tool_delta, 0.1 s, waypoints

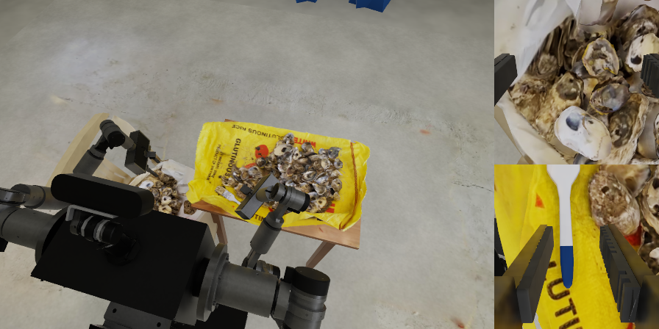R -7 975 444, -29 90 34, 62 -9 78, 25. L -400 1067 636, 28 96 3, 7 1 -100, 65. Camera 1069, 0 85 52, 100 0 0

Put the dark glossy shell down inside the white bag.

R476529452496502521501 L567510443497502519501
